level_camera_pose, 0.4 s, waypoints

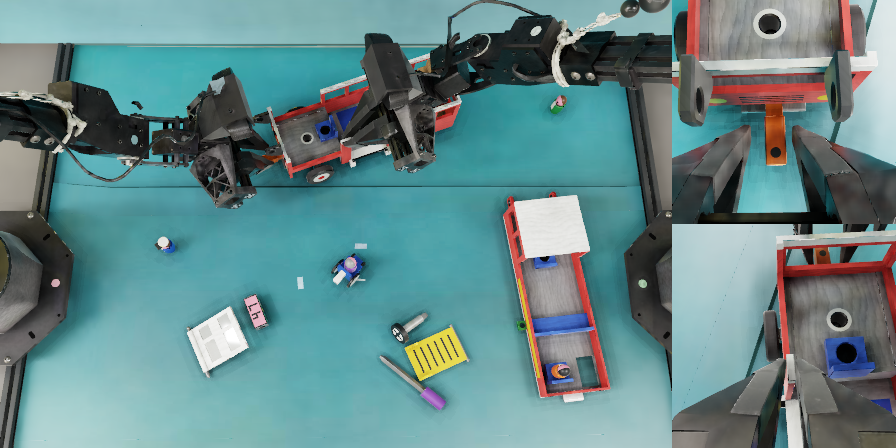R 11 721 336, -75 64 -18, -28 -6 96, 4. L -107 772 337, 66 72 22, 32 0 -95, 22. Camera 809, -1 96 29, 100 1 0
R503680334425564482472494596004 L473693334566572522532500405022

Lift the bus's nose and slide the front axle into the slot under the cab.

R503680334425565483473493596022
